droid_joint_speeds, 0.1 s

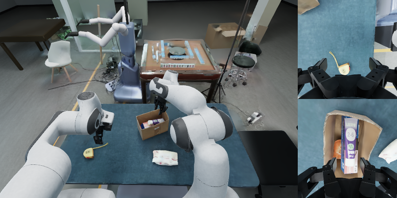R joints 15 22 -4 -99 21 114 15, 602 -67 225, -16 27 -95, -85 -52 0, 48. L joints 1 -41 -1 -153 1 112 46, 330 255 324, 0 3 -100, -100 2 0, 85. Camera -108 -36 1072, 70 3 -71, 2 -100 -3

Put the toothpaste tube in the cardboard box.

[0.00, 0.00, 0.00, 0.00, 0.00, 0.00, 0.00, 0.43, 0.00, 0.00, 0.00, 0.00, 0.00, 0.00, 0.00, 0.00]
